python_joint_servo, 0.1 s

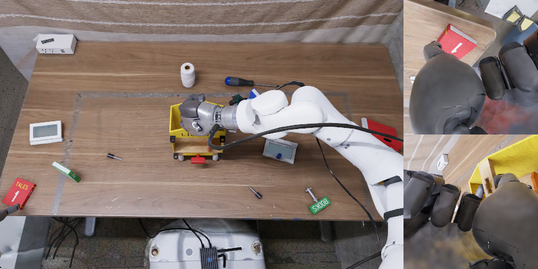R joints 2 -44 -53 -117 -82 53 13, 538 31 265, 70 2 -71, 0 -100 -3, 20, tips -34 -151 231, -31 -177 232, -14 -149 134, 6 -152 126, 27 -156 120. L joints 98 33 -35 -112 34 31 -22, 334 645 56, 26 -9 -96, 34 94 0, 84, tips -54 122 235, -57 217 233, -9 137 133, 10 139 129, 36 142 125. Camera 108 25 1037, 43 -1 -90, -1 -100 0
right.servo_j([0.033, -0.772, -0.917, -2.041, -1.437, 0.931, 0.232])
right.gripper.move(0.020)
right.move_thumb(-0.034, -0.151, 0.231)
right.move_index(-0.031, -0.177, 0.232)
right.move_middle(-0.014, -0.149, 0.134)
right.move_ring(0.006, -0.152, 0.126)
right.move_little(0.027, -0.156, 0.120)
left.servo_j([1.706, 0.576, -0.609, -1.954, 0.599, 0.541, -0.381])
left.gripper.move(0.084)
left.move_thumb(-0.054, 0.122, 0.235)
left.move_index(-0.057, 0.217, 0.233)
left.move_middle(-0.009, 0.137, 0.133)
left.move_ring(0.010, 0.139, 0.129)
left.move_little(0.036, 0.142, 0.125)

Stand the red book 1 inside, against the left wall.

right.servo_j([0.039, -0.792, -0.907, -2.022, -1.481, 0.933, 0.154])
right.gripper.move(0.000)
left.gripper.move(0.087)
left.move_thumb(-0.053, 0.122, 0.235)
left.move_middle(-0.009, 0.137, 0.132)
